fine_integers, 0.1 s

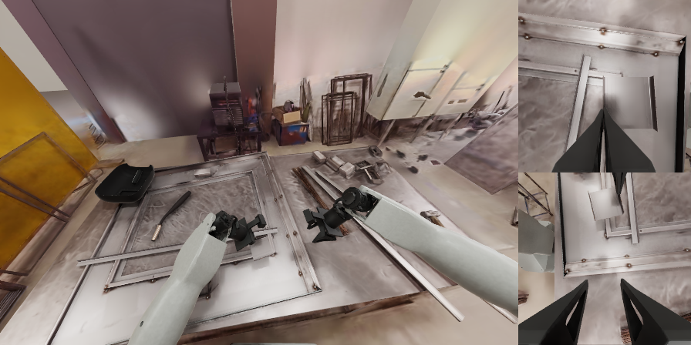R 452 -131 168, -7 47 -88, 99 10 -2, 51. L 464 94 102, 16 -48 -86, -95 -32 0, 2. Base. Camera 156 60 750, 74 1 -67, 1 -100 -1
45204,-13088,16829,-18314,-20150,-4433,5071,46363,9368,10239,22467,-16134,6145,196,0,0,0

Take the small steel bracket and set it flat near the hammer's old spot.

44699,-10529,17134,-17559,-20454,-4611,5021,47359,6906,10114,22216,-16326,6083,0,-1,0,2
